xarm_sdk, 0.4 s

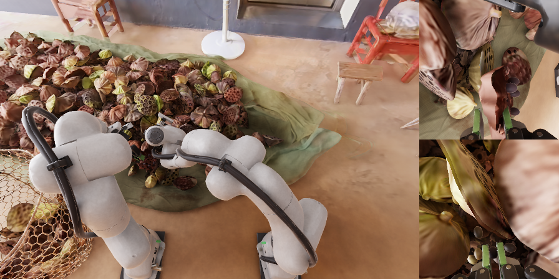R 535 309 114, 52 24 -82, -21 -90 -39, 11. L 376 353 165, -15 -66 -74, -17 -72 68, 25. Camera -144 -5 1153, 54 1 -84, 2 -100 -1
right.set_servo_cartesian([534.9, 309.3, 114.4, -154.6, -24.3, -24.3])
right.set_gripper_position(107)
left.set_servo_cartesian([375.9, 352.6, 165.5, 137.4, -0.4, -13.1])
left.set_gripper_position(245)

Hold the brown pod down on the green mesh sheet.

right.set_servo_cartesian([540.8, 312.2, 107.3, -154.4, -24.0, -24.1])
right.set_gripper_position(0)
left.set_servo_cartesian([375.9, 352.6, 165.5, 137.4, -0.3, -13.1])
left.set_gripper_position(0)
